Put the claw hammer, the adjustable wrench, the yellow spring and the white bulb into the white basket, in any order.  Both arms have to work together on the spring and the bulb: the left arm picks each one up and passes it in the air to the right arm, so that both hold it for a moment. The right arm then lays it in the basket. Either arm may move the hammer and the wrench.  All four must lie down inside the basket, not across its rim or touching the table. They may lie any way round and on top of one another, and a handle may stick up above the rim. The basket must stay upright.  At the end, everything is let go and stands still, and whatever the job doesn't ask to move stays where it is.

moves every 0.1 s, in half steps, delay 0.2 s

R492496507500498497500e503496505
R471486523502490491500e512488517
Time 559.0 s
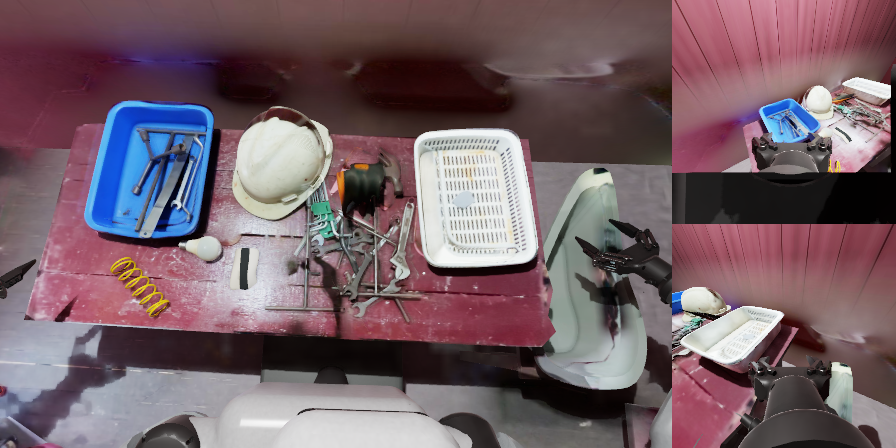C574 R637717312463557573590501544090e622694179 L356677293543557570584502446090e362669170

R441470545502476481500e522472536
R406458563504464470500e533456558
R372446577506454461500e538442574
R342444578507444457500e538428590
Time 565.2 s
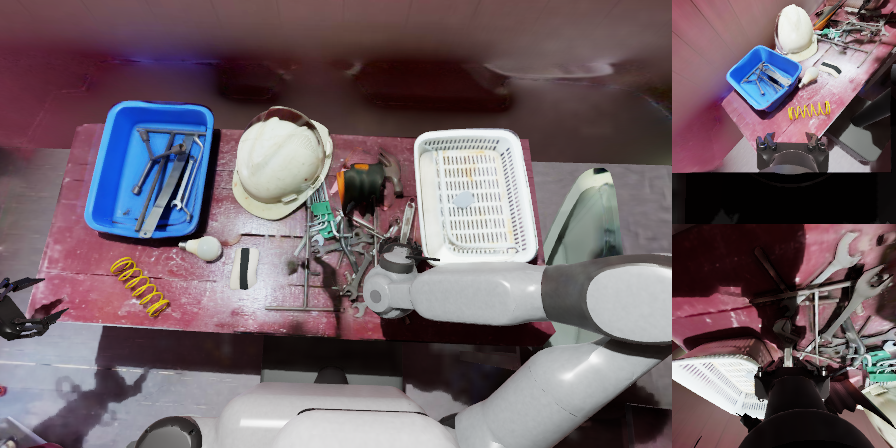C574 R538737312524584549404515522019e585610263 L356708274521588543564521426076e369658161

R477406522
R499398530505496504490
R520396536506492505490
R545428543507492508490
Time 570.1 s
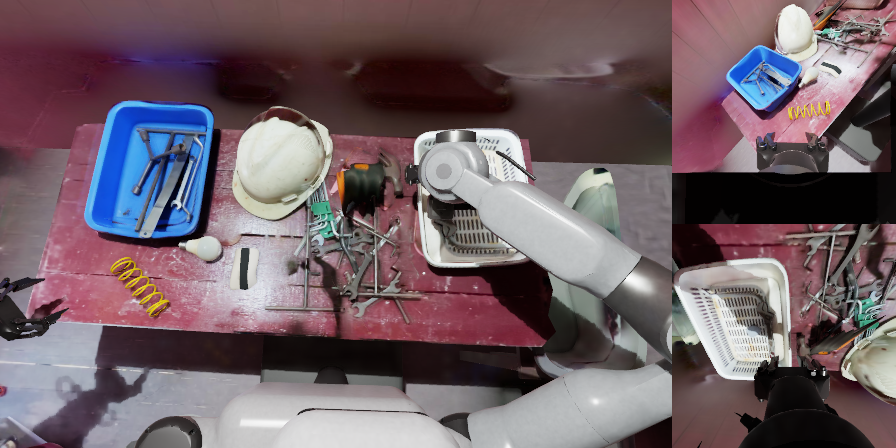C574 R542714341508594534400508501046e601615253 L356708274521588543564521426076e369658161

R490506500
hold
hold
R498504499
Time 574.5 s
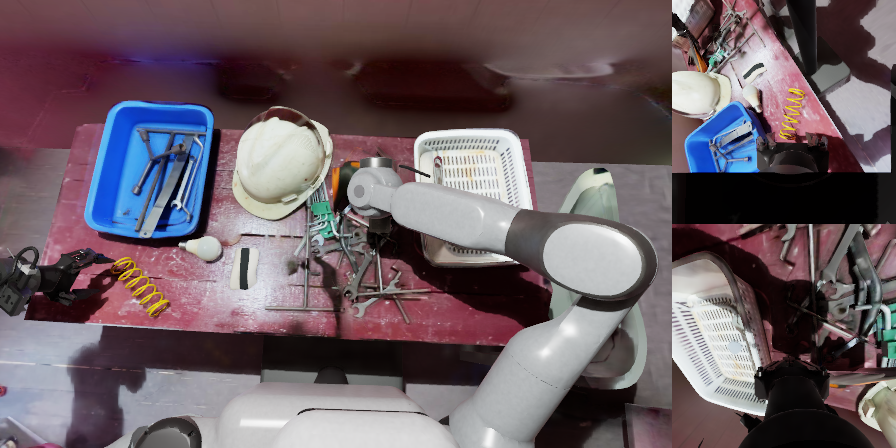C574 R536740340530590531405529510000e579620276 L372723286527595517449530420076e357663183

R488454506492502509540 L505506504500510503500
R489452507486504517540 L506506502500510503500
R493452518483508525538e528490478 L506506502502510501500
R492460514480508525520e523496485 L506506502500508500500
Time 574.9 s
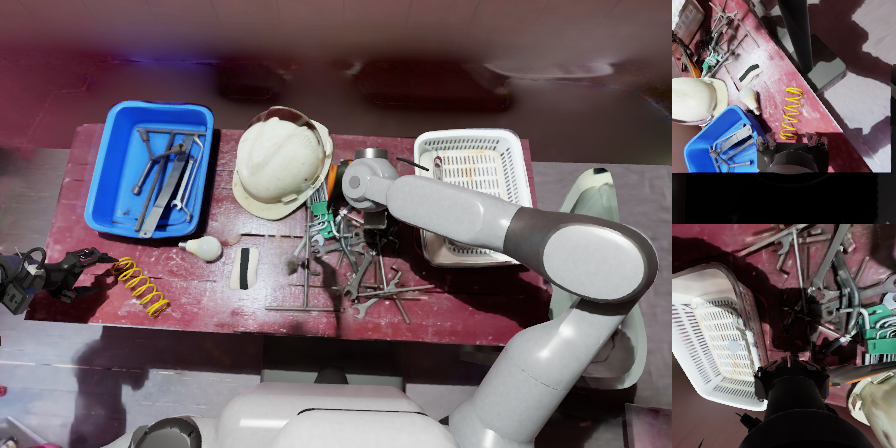C574 R532735339527593526404526508016e578618275 L372724286526595516442529424076e356664184

R502472517490506515508 L503504503
R498478512492504514500 L502502501499506502500
R495482503489504514500 L500504500499506502500
R498482509490506512500 L503502503
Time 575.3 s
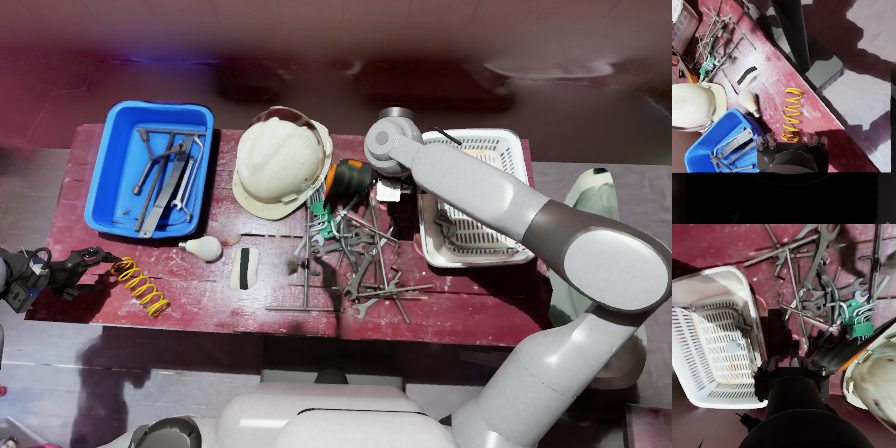C574 R531728340514598514401513510045e582618272 L373725287526595515438529427076e356664186

R498486506491504511500 L502502501502502501500
R499490504494502508500
R499490504494502508500 L503502500500504500500
R496490502494502508500 L500502500500506500500
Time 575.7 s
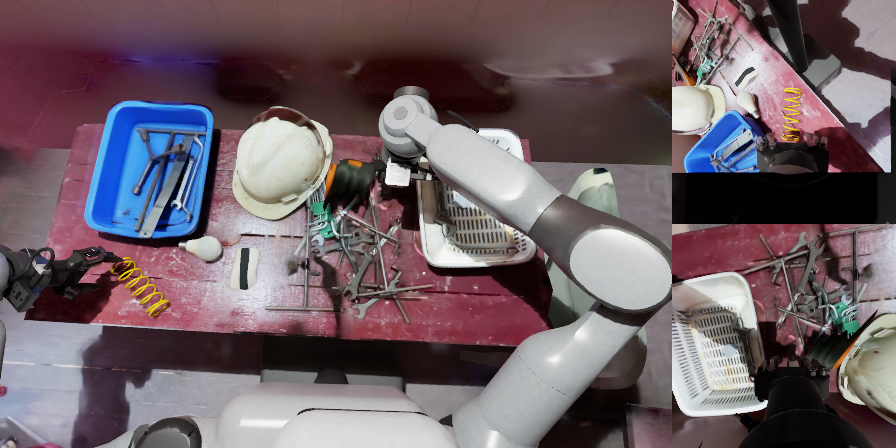C574 R530725341506600506401506512045e584619272 L374725287526596515436528428076e355664186

R499488504494502508500 L502504501
R497490503494500508500 L502504501499504502500
R499494504
hold
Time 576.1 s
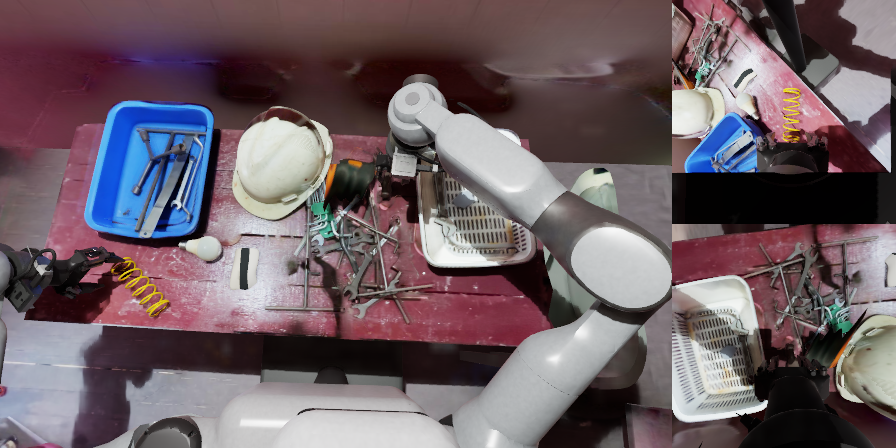C574 R530723341501600501401501513045e584620273 L374726287526596514434528431076e355664187

hold
hold
R497506497508494499500
R494512495516488500500
R490514487521480499500
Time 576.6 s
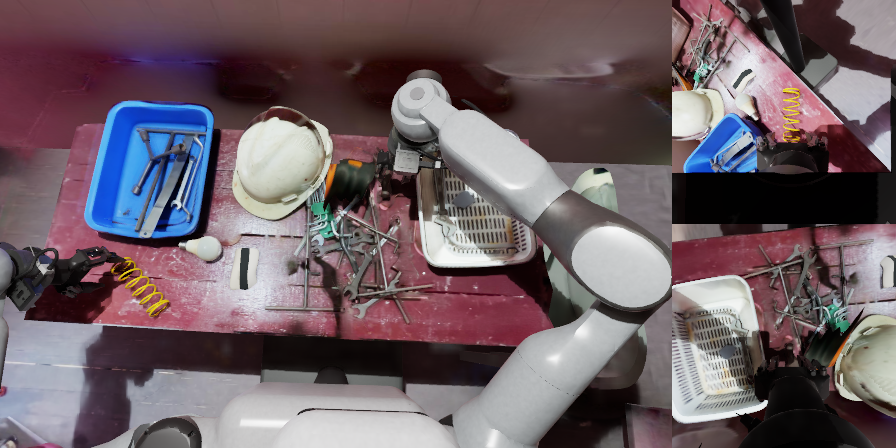C574 R530723342500600502401500512045e585620272 L374726287525596513433527431076e355664187

R490514487527478498500
R489524488520484501500
R493530492510490500500
R498532499503496500500
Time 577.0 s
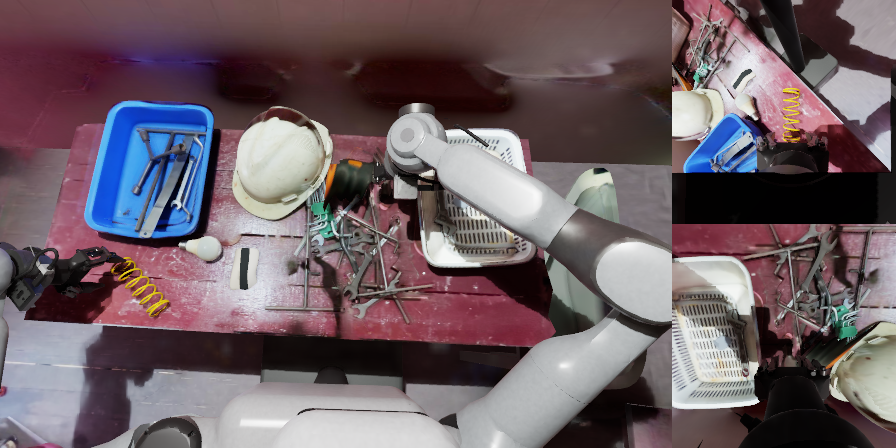C574 R528727341500598518400500500045e591622269 L374726287525596513433527431076e355664187

R497532500
R500530503
R501528506
R502528507
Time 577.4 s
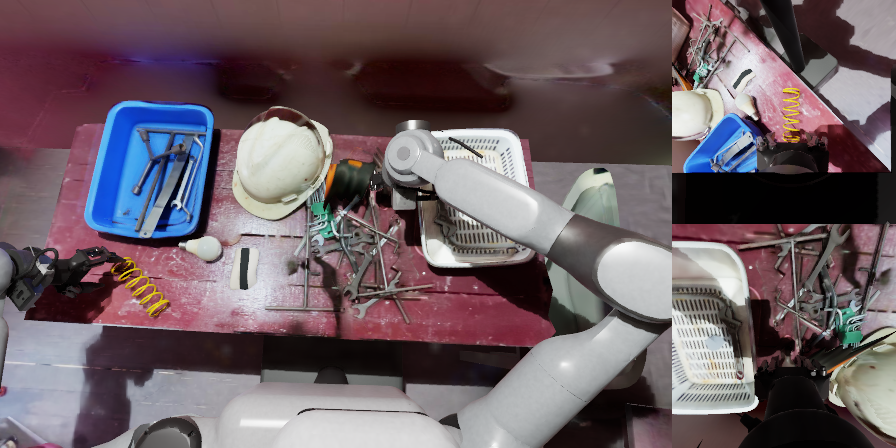C574 R527732341499598520400500497045e593624270 L374726287525596513433527431076e355664187

R502526507
R502520504
R500514503
R500510503
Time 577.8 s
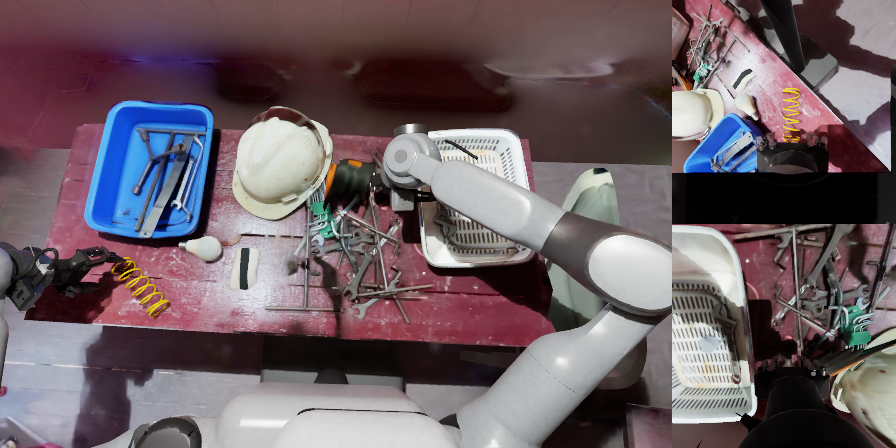C574 R527737342499598520400500497045e593627272 L374726287525596513433527431076e355664187

R500510503
R502510504
R502512504
R502512504
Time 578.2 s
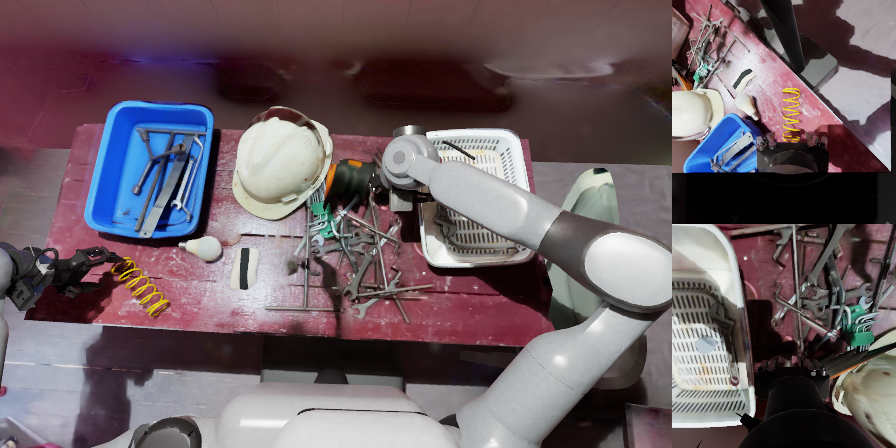C574 R527739343499598520400500497045e592628272 L374726287525596513433527431076e355664187

R502510501
R500510503
R500506503503500500460
R502504501501500498460
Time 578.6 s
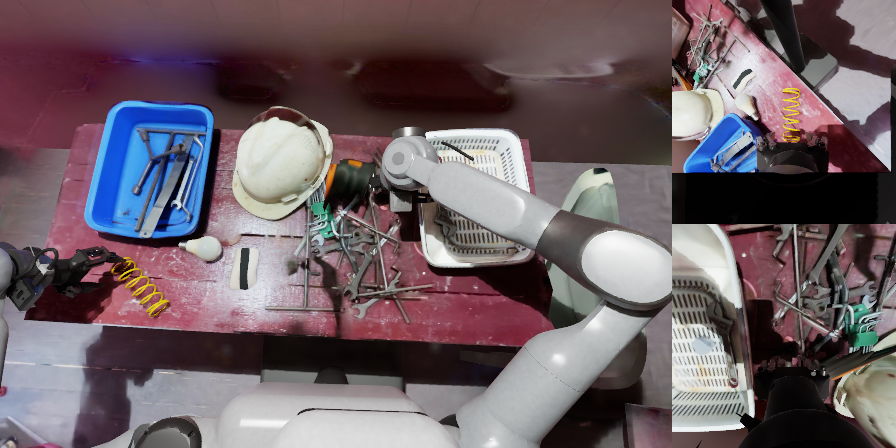C574 R527741343499598520400500497045e592629273 L374726287525596513433527431076e355664187

R501502498500498500464
R501502498500498500464
R501502498500500500464
hold
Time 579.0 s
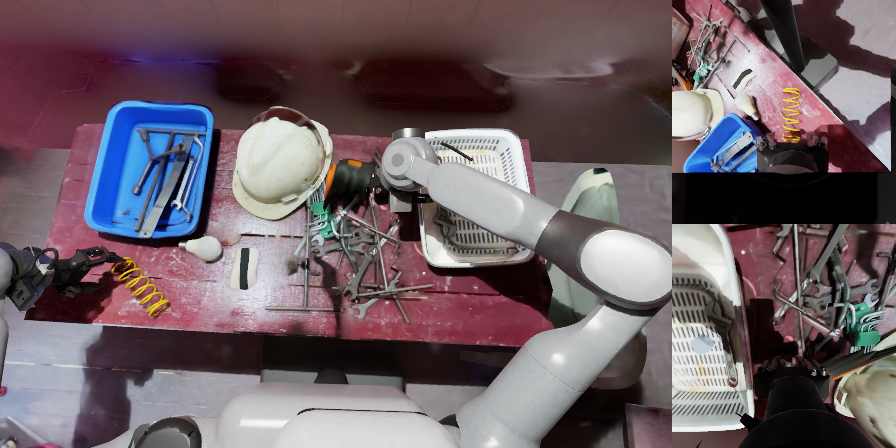C574 R527741344499598521400500497037e592629273 L374726287525596513433527431076e355664187

hold
hold
hold
hold
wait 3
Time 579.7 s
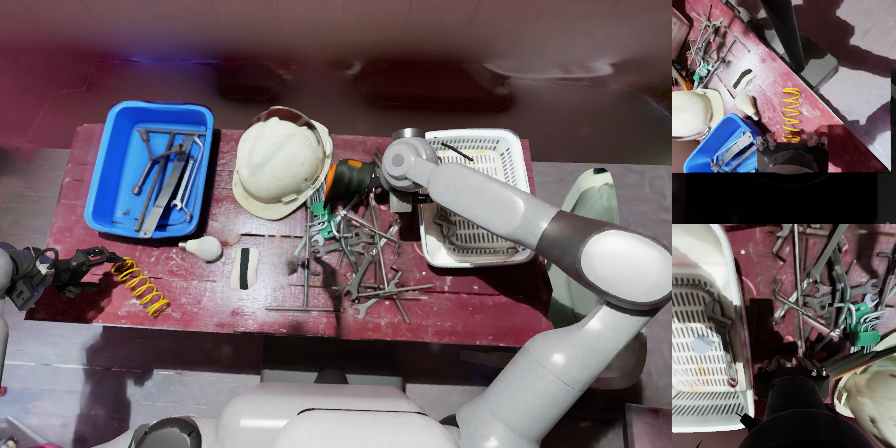C574 R527742343499598521400500497037e592629273 L374726287525596513433527431076e355664187

hold
R501476498 L506524499
R501448498 L511546499
R495424506 L518550494
R493412515 L514542496
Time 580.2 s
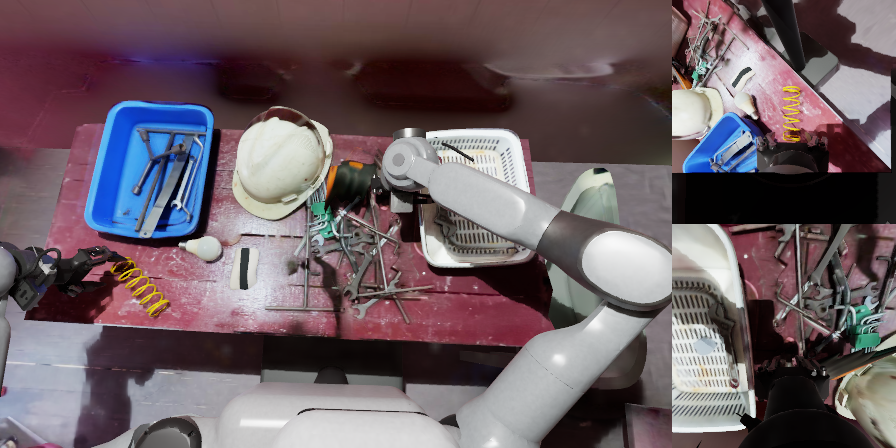C574 R528740342500598519400501497037e592628272 L374729288525596514433528431076e355664187

R493410515 L513538500
R493412515 L513536500
R497412513504504501490 L510522500498502499460e499514502
R503412512504510501490 L506508499498502499460e500514500
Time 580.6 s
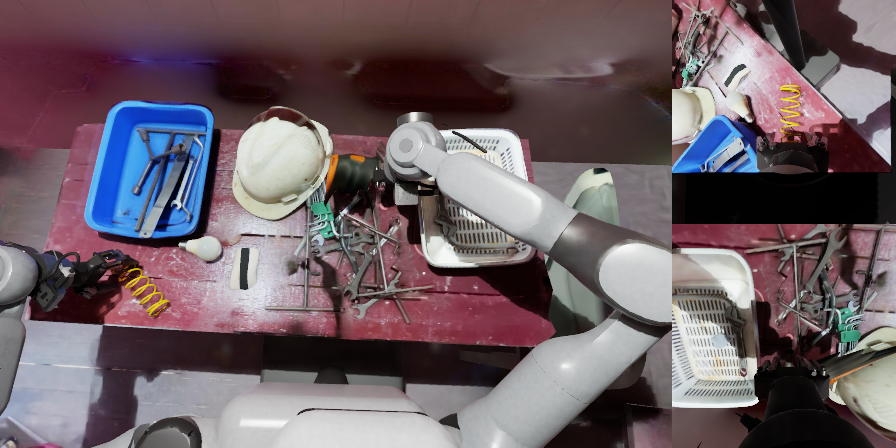C574 R528727341500598519400501496037e592622268 L376737288525596514433527431076e355664187

R517434508506522502490 L503500503501500498460
R527456504506532502490 L503500500501500498460
R537478496502538501490 L518480507501494498460
R537486496502538501490 L534462512503490500460
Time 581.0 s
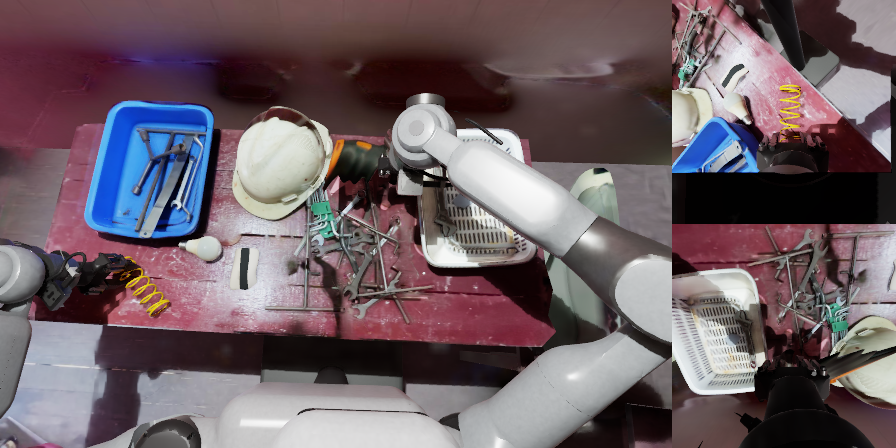C574 R531714341502598520400501508037e592616264 L377739288526596513432527432050e355666188

R538488497503538500490 L546448519507490498490
R537488496503538500490 L551446520505488497490
R535488495503538503490 L549446522504488498490
R535490495503538503490e490472477 L549446522504490498490
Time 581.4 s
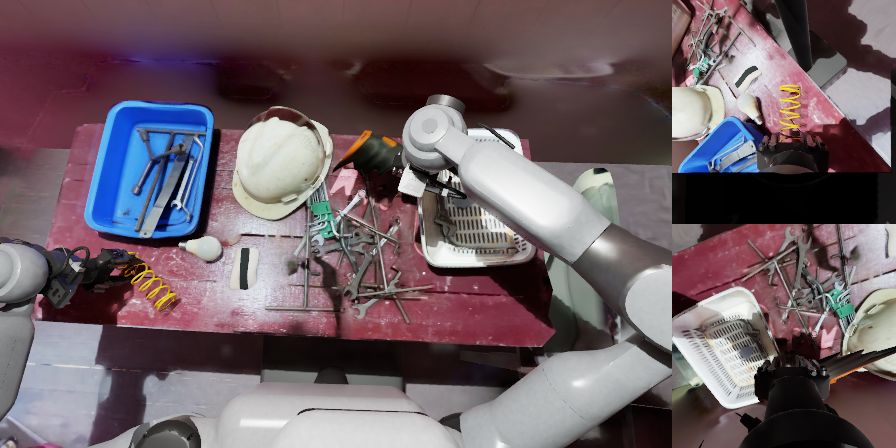C574 R539713339508598518407501536037e593613260 L384732290525595516438529427050e355666189

R537490496503538500490e485466477 L548446520504488498490
R540486499504538498490 L548446520506488499490
R538488497503538500490 L552448521507490498490
R537490496502538501490 L552448521505490497490
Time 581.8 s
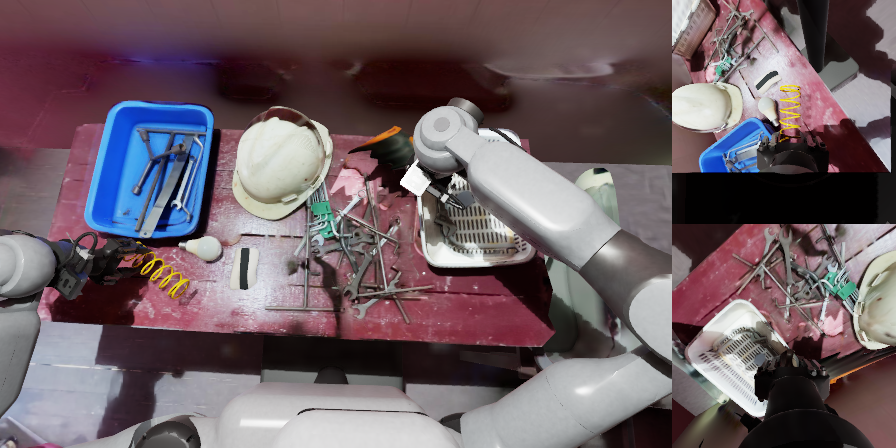C574 R547714337513598515421501561037e592610257 L393721294524595521446531422050e354667194

R537488499504538501490e485476483 L555454521504490498490
R537486502504540501490e481472482 L558458524504490498490
R541486500504540498490 L562466524503492500490
R538488500503538500490 L562470524503492500490
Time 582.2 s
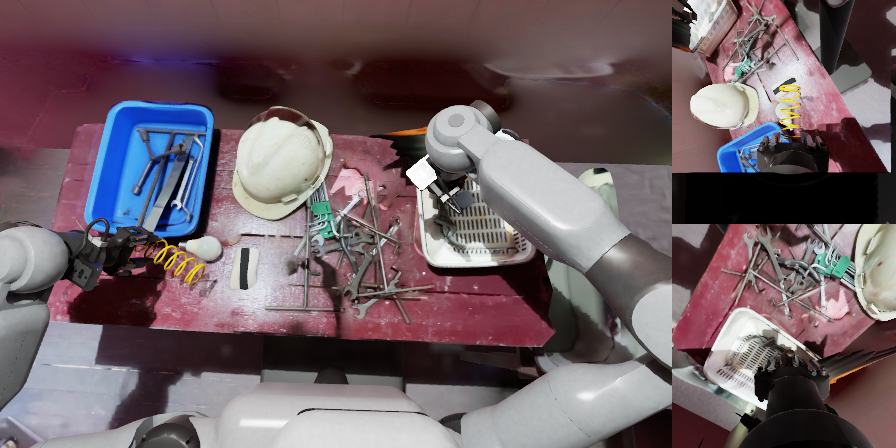C574 R555714334516598510441501581037e592607255 L403712299524594525454534418050e352668202

R538488500503538500490 L565480524503494500490
R540488501504540501490e487482487 L565484524503494500490
R538490500504540501490e484480487 L568488524
R543488501504538498490 L565488524500496500490
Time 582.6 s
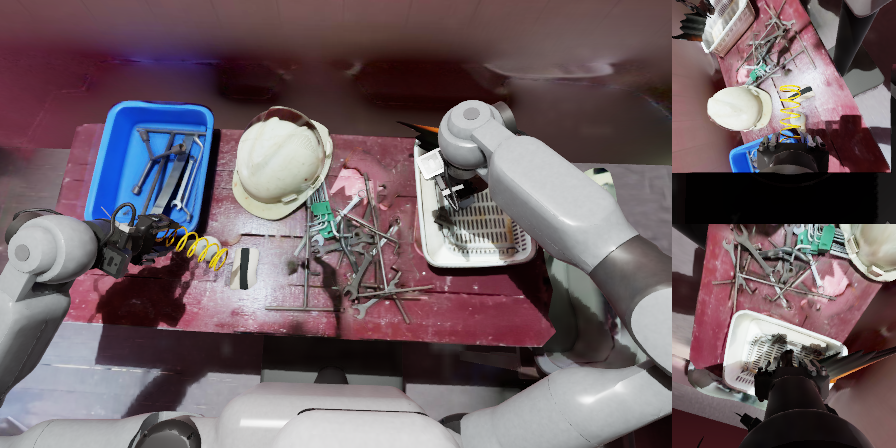C574 R563714331519598505467502594037e590605253 L416707304523593529459536416050e352667214

R530514504504530498490 L564490526502494501490
R522538505503524500490 L564490526503494500490
R512560502502512501490e490508522 L567492525
R504568501e487510526 L566490527503496500490
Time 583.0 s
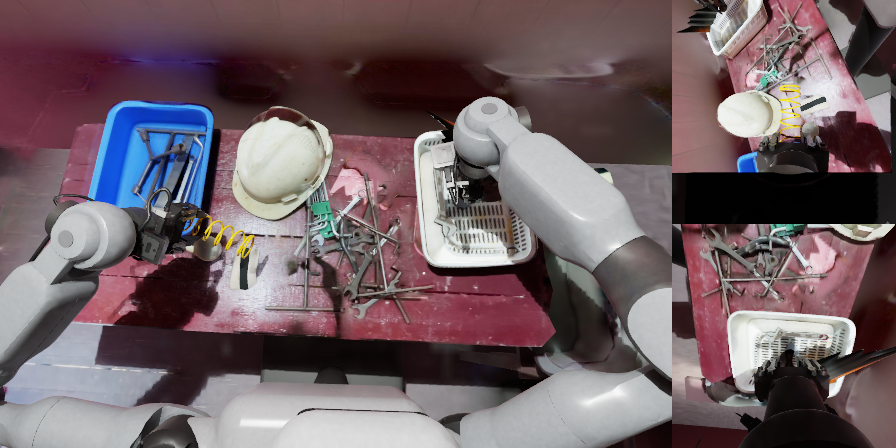C574 R570716330521598501491500600037e589604253 L429705310522593530463537415050e354665229

R502568501 L564490529503494500490
R499568504 L566490527501494498490e525458561
R497552503 L566490527501494498490e529450557
R499538502 L560490528503494500490
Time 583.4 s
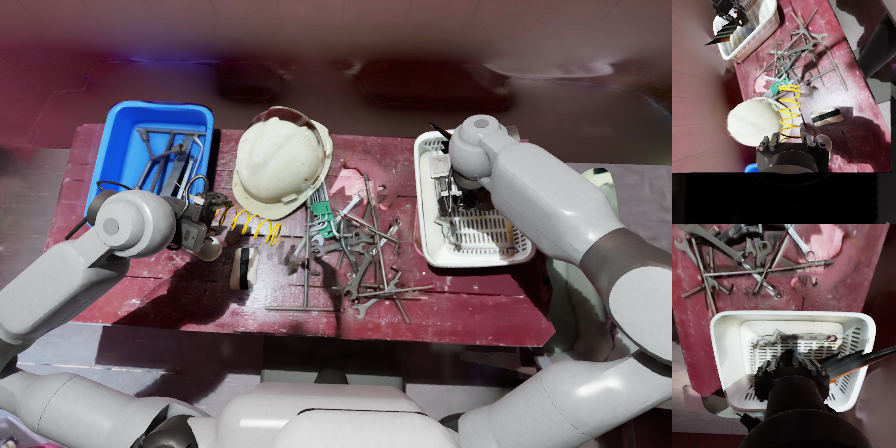C574 R571730330521598501494500600037e588607257 L443703315521592532466538414050e358661244

R498528506e482502516 L563490527503494500490
R498526506e477498515 L563490527501494498490
R501512506501500498514 L563490530501494498490e557316497
R499502507501500498510 L548488533505490504490e570318492
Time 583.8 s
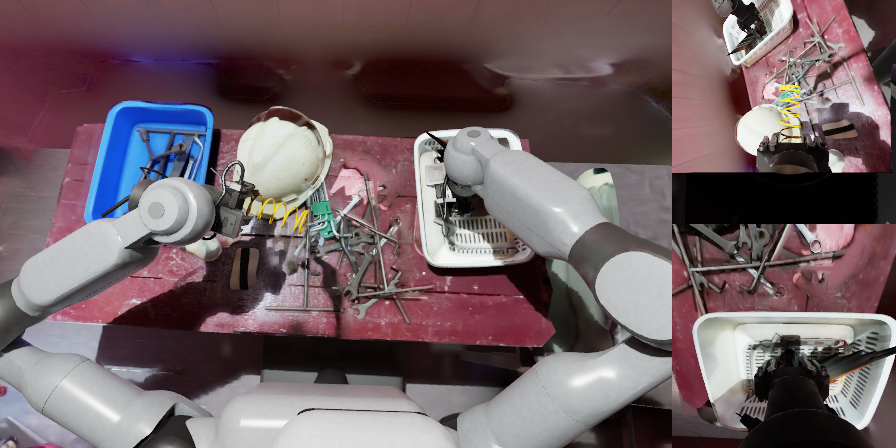C574 R571738330520598501495500600037e587609261 L457702320521592533470539413050e366650255

R497498507500500500508 L542488537505490507490e580360503
R498498506 L549490534503492503490
R497498507e483490502 L555488534503492500490
R497498507e479486501 L559488532503492500490e583428515
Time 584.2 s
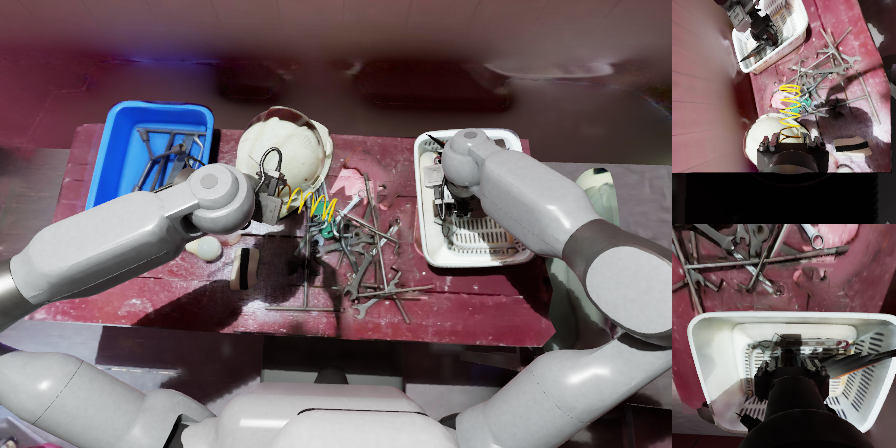C574 R571739330521598500495501600045e585609262 L471700325520591535473540412050e379621257

R501494508 L558488534504494501490e584434514
R501494508 L552488531504494501490
R500494510 L532492521
R498496509 L522494515e541470497
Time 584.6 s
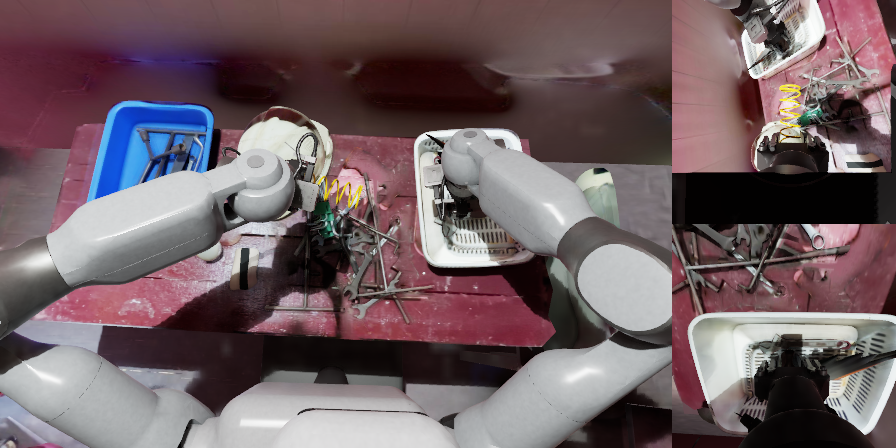C574 R571740329521598500495501600045e583608263 L484698331518591538478541412050e396607261

R498496509e486490499 L521494512500496500490e543466491
R498496509e483488499 L520490516
R501494508 L522492518503496500490
R500494510 L514494511e534474486
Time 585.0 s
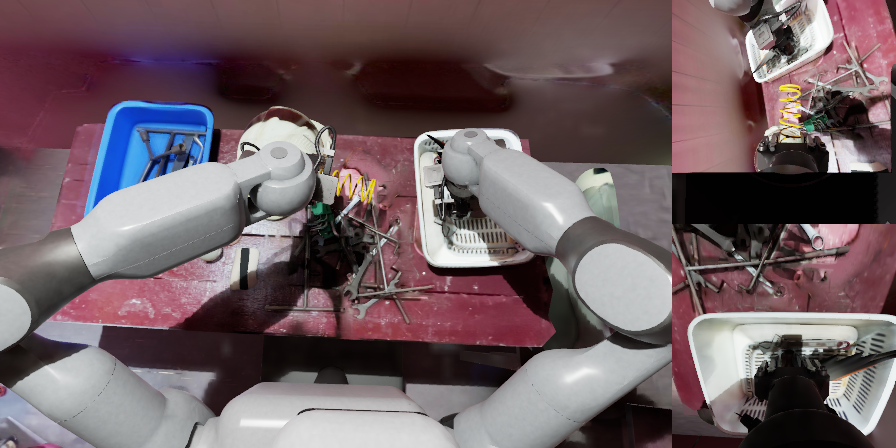C574 R571740329520598500495501600045e582607263 L489698333518591538479541411050e404602262

R498494509 L515496507e542466480
R498494509 L510492513
R498496509 L510494513501496498490
R498496509e486492499 L507496508e532476482
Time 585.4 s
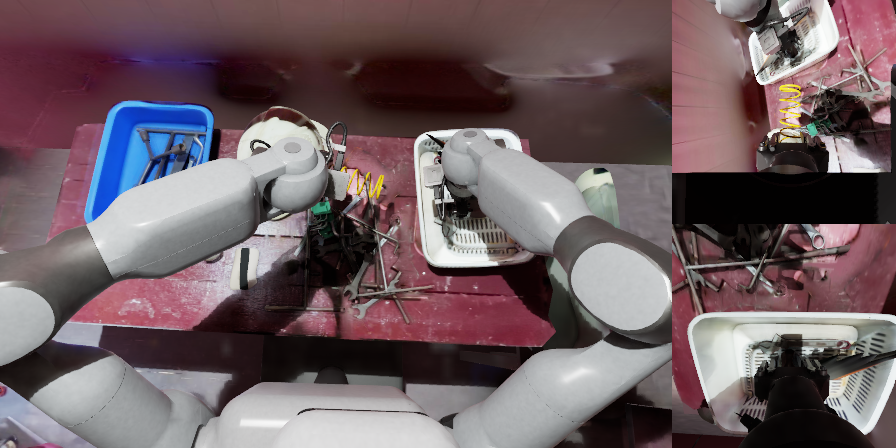C574 R571740329521598500495501600045e580606263 L493697334517591538480541411050e411598260

R498496509e486490499 L506496505e540470476
R501494508 L502494510
R498494509 L504494511
R498494509 L507496508e527486488
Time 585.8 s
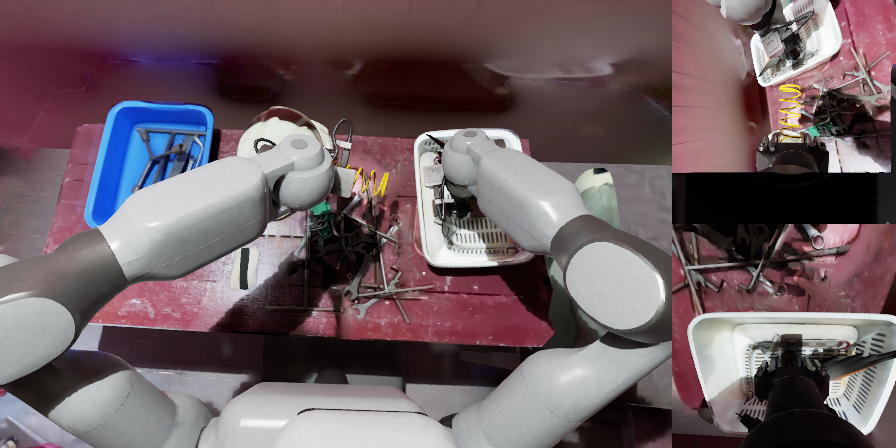C574 R571740329521598500495501600045e579606263 L495697335518591538481541411050e417594258

R498494509 L508496506e531482487
R498494509 L505494509
R498496509 L502494507
R498496509 L499496504
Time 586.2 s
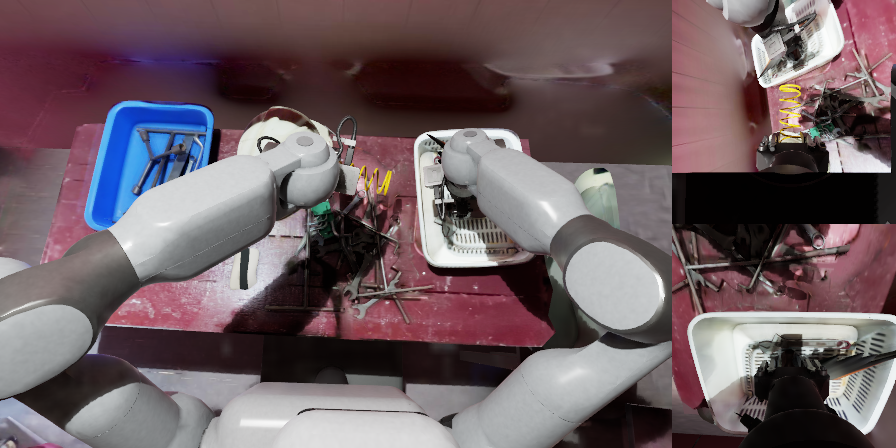C574 R571740330521598500495501600045e579606263 L496697336518591538481541411050e421592257

R498496506 L500498503
R498498506
R497498503
R497498503
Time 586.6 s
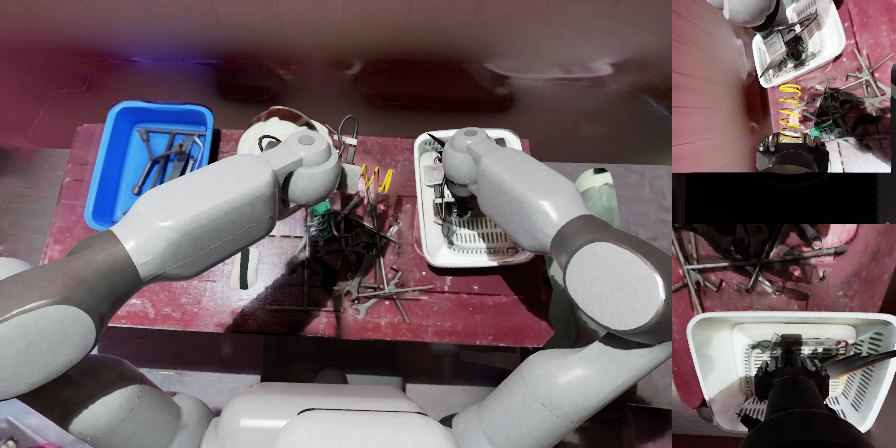C574 R571739330521598500495501600045e579605262 L497696337518590539481542411050e422592257

R497498503
R497498503
R497500503
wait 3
R497470495
R494440488502500501500
R468416489501504511531
R443412491501508521531
R428414504503512528521
R423420507502514530506
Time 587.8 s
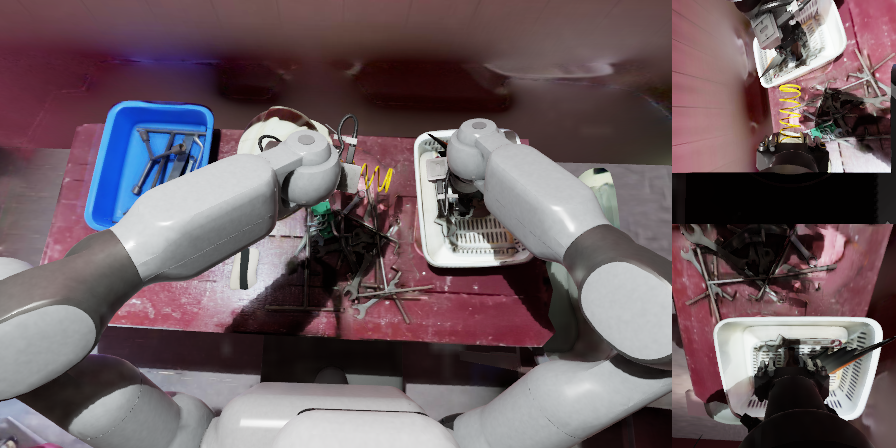C574 R567728328516599499497501600062e580601256 L497696337518590539481542411050e422592257

R428436506500512528500
R434448506502510527500
R439462502501510524500
R442468502500510523500
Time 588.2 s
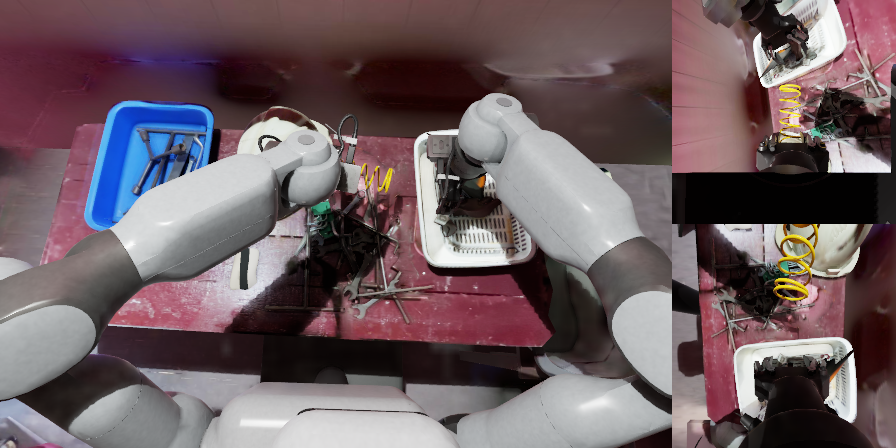C574 R551713328495600499505501600075e584599250 L497696337518590539481542411050e422592257

R439476502500510523500
R439482502500510523500e507502498
R436486500498510524500e506502499
R440488498498510522500
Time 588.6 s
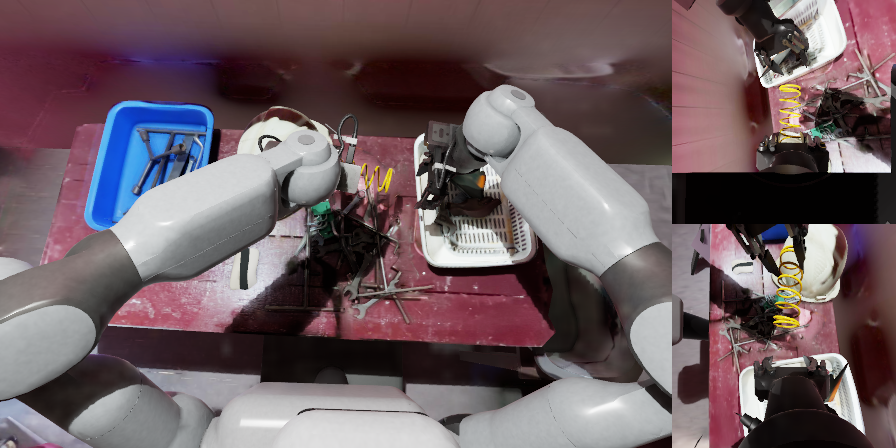C574 R538707329478598501512502599075e587600249 L497696337518590539481542411050e422592257

R447486499499508517500
R453488498497504513500
R455480502498502506500
R455474508e459478506
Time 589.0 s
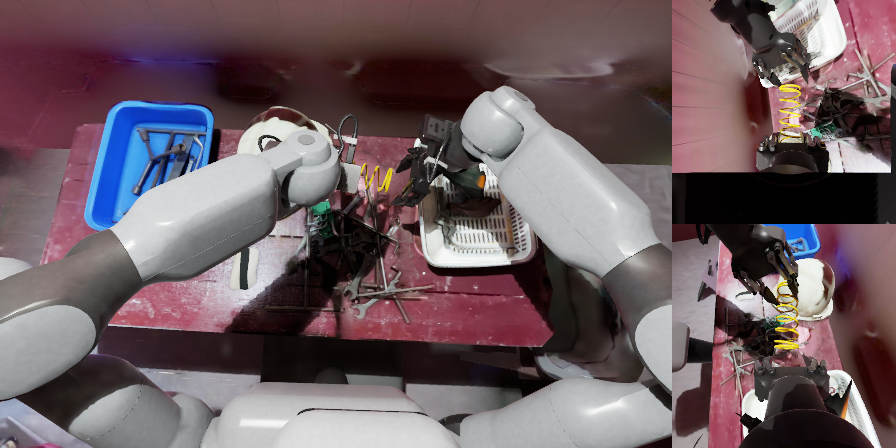C574 R526704330465593502518504598075e587600249 L497696337518590539481542411050e422592257

R453466508e448472504
R458466510
R477480507500500500460
R490494502500500500460
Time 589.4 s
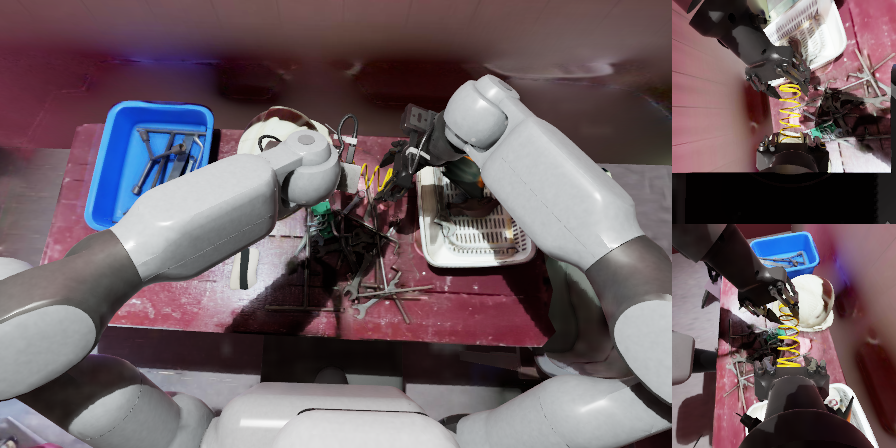C574 R517698331463593502519506598075e582598250 L497696337518590539481542411050e422592257

R500502497500500500460e483490496
R501502498500500500460e483490496
R503502497498500499460
R501502498498500499460
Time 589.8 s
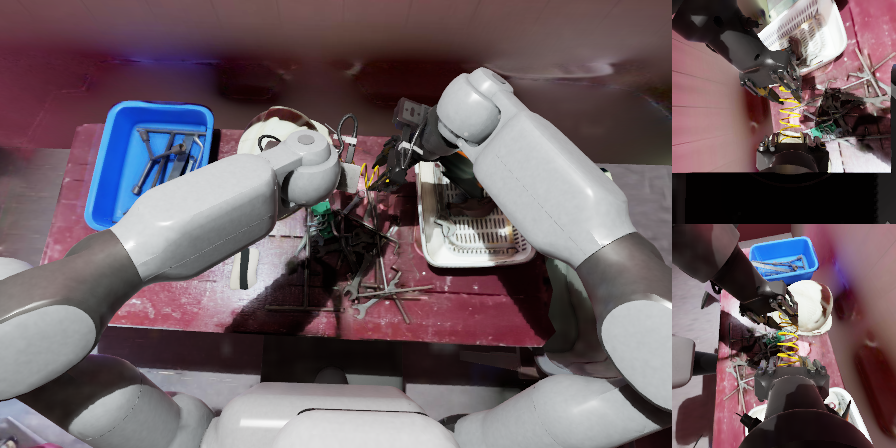C574 R515696332462593502519505598050e578596250 L497696337517590539481542411050e422592257

hold
hold
hold
hold
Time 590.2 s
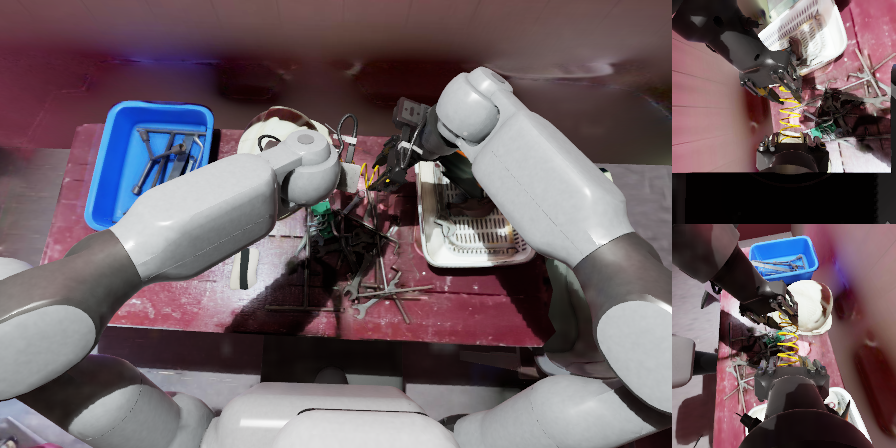C574 R515696332463593502519505598050e577595250 L497696337518590539482542411050e422592257

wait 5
L500500500502500501526
L500498500502498501526
L500500500500498500523
L498504499498500499507
R521500493502498501490 L492480488e502486476
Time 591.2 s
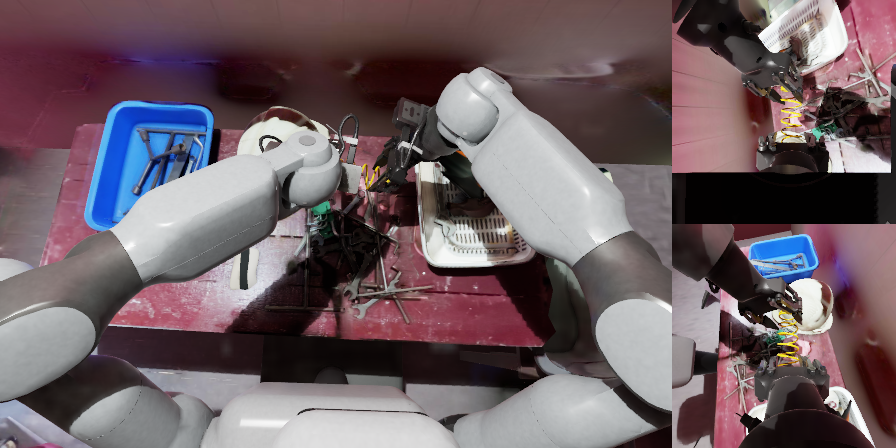C574 R515697332463593502519506598050e577596250 L497696337517590540482543412071e422592256

R541504487502494501490 L486456479e498476458
R559508484502494501490e528502478 L471454472499498504500
R564508484502494501490e530504478 L458468466
R568508483500492500490 L445498469495496503500
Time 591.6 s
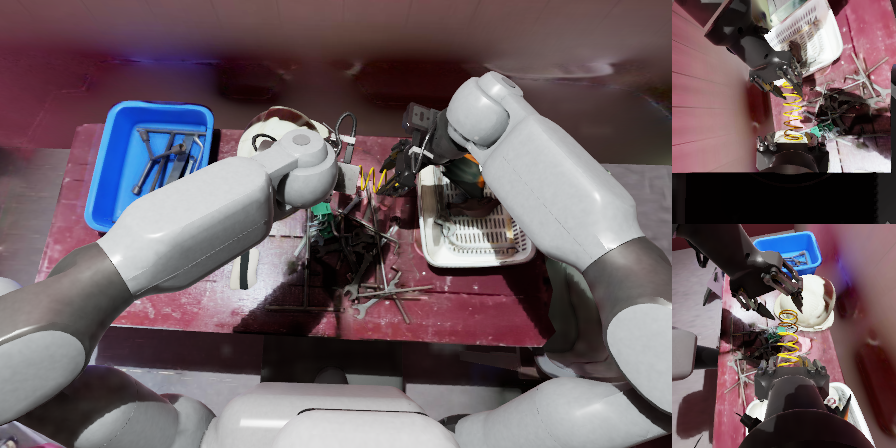C574 R520698330463593501516505599050e580596249 L496690334518590539481542411075e421589251

R567506484499492502490 L440522472492496504500
R567506484500494503490 L437536473491496505500
R567506484502494501490 L437536473493498505500e485496477
R565508483502492501490 L439536474493498505500e489494476
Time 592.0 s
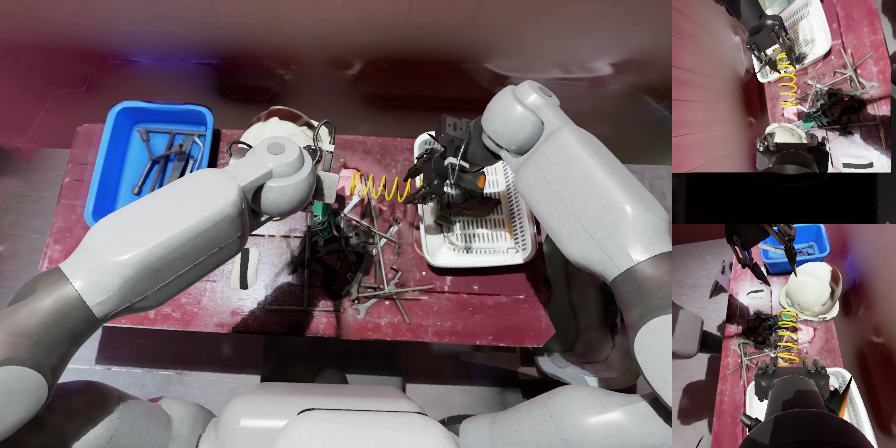C574 R534700326463593498510506599050e587597245 L485689328515592537481539410075e416587245

R565508483502492501490 L437536473492496507500
R567508484500494503490 L437536473492496507500
R567506484500494503490 L439536471492496504500
R567508487502494501490 L440536472492496504500
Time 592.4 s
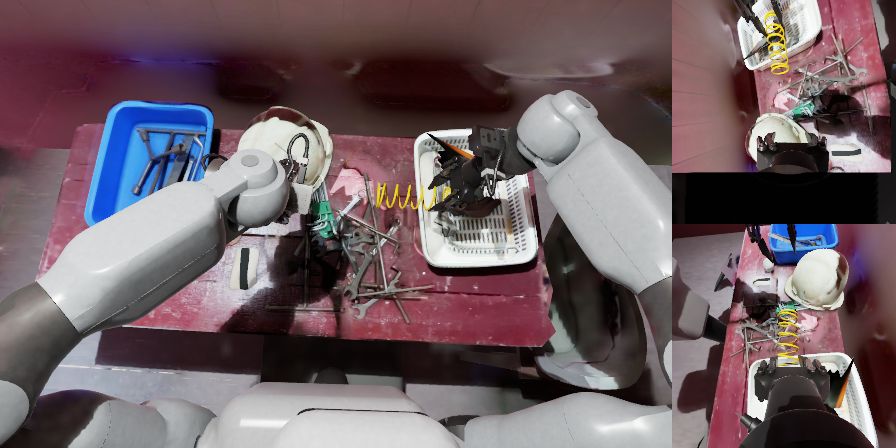C574 R547703322463593496503506600050e593600241 L474696324511594533481535408075e412587241

R567506487502494501490 L440536472491498505500e488500483
R565506486502494501490 L440536472491498505500e491498482
R567508487502494501490 L436534474493496505500
R565508486502492501490 L439534471493496505500
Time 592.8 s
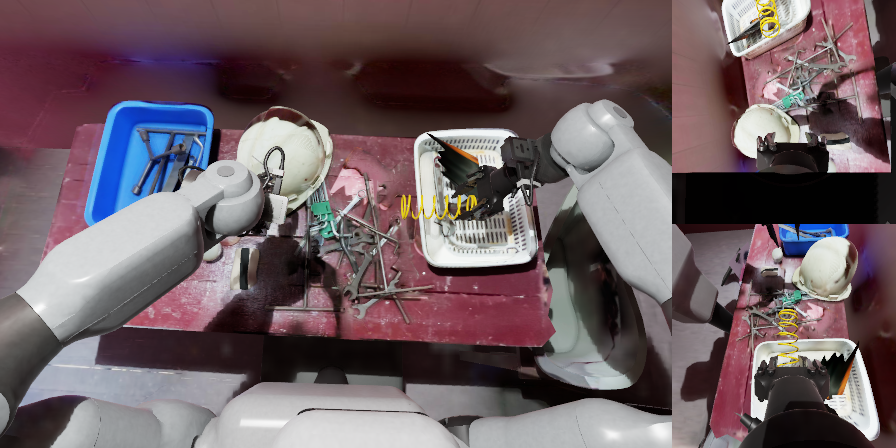C574 R561705318463593493497506600050e599603237 L462702319508595529481530407075e408588238

R567508487502492501490 L439534471493496505500
R567508487502494501490 L440536472492496504500
R567508487502494501490 L440536472492496504500
R562518486499494502490 L441534471491498505500
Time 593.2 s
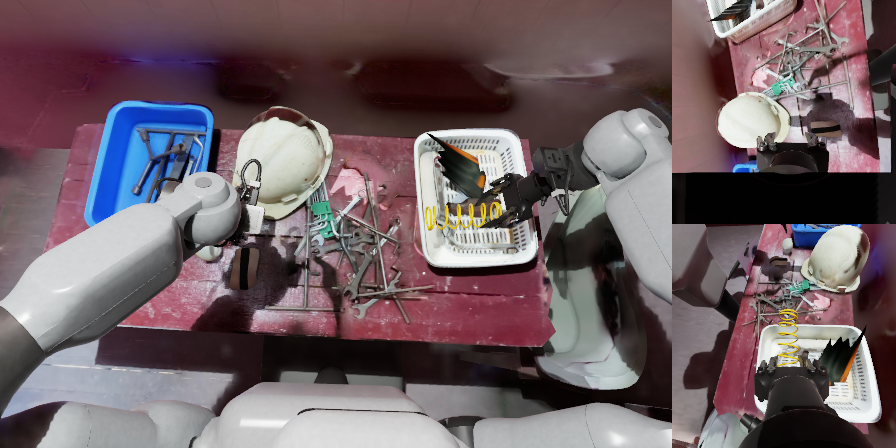C574 R574707315464593491491506599050e605607235 L450708314504597526481526405075e404589235

R558528488499494502490 L440534470491498505500
R543550491494496501490 L441534471493496505500
R528562494490500500490e501518534 L441534471492496504500
R514564496490500500490e495516542 L441534471492496504500
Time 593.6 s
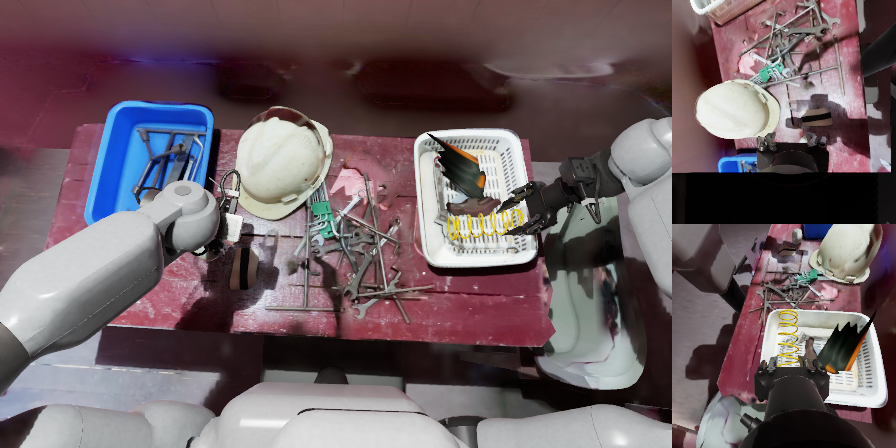C574 R586712312464593488486507599050e609611234 L438715310500598521481521404075e400590234

R504560498491500498490 L439534471492496504500
R500546500493500499490 L450530473495496503500
R500534500 L458526476495496503500
R500528503497500500490 L476516486
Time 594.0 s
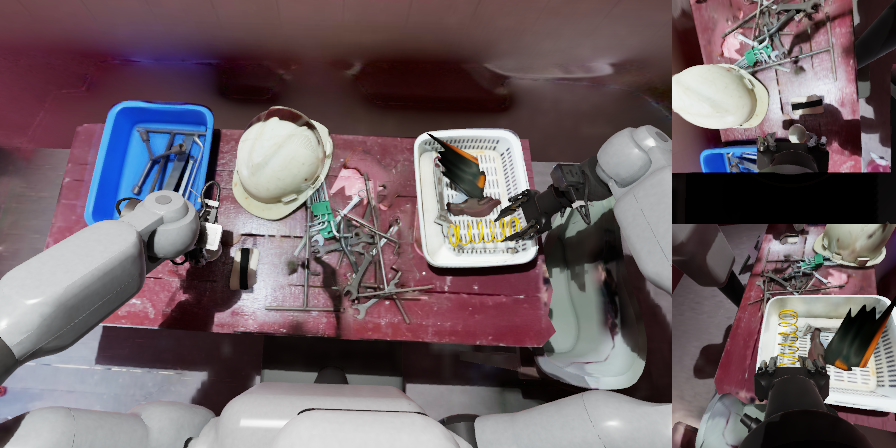C574 R588724311465592482486514598050e608614241 L427721305497598517482516403075e397591232

R499528502496500499490 L491508492e489508501
R499526502 L497504495e490506500
R499522502497500500490 L498502496
R500516503 L498502496
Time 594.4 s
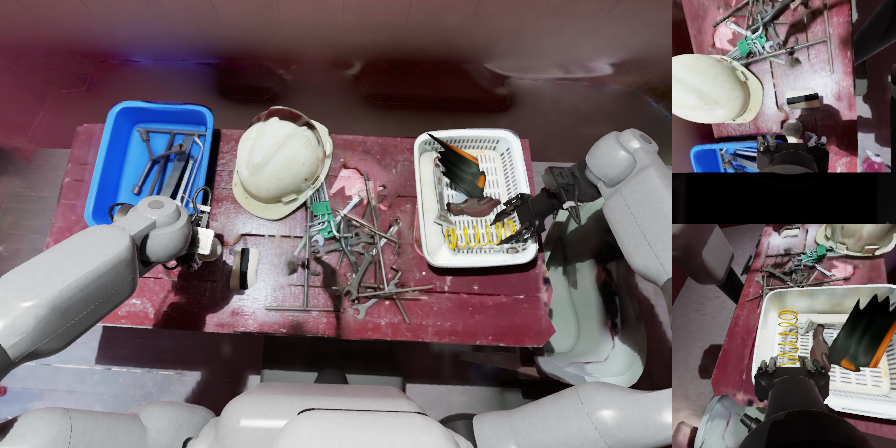C574 R588730310465591479486517598050e608617245 L423723303496599516482515403075e395592232

R500512503 L498502496
R499508504 L498502496
R497508503 L498502496
R499508504
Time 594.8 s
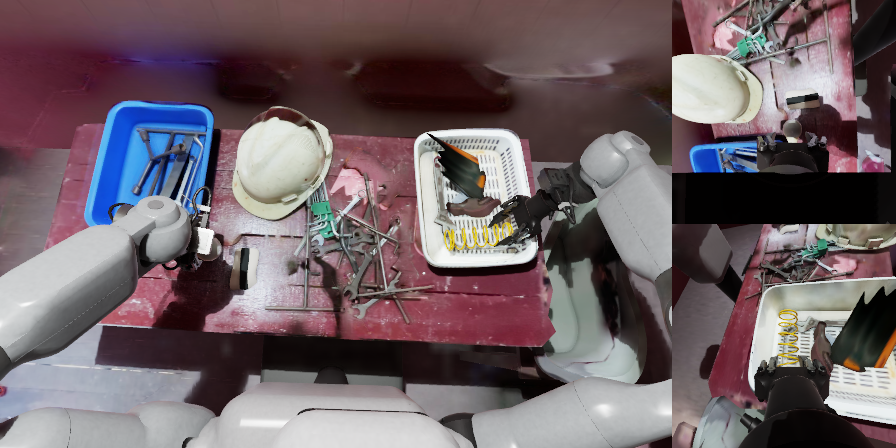C574 R589733310465591478486518597050e608618247 L423723303496599515482514403075e395593232

R499508502
R500508503
R499510502
R499510502
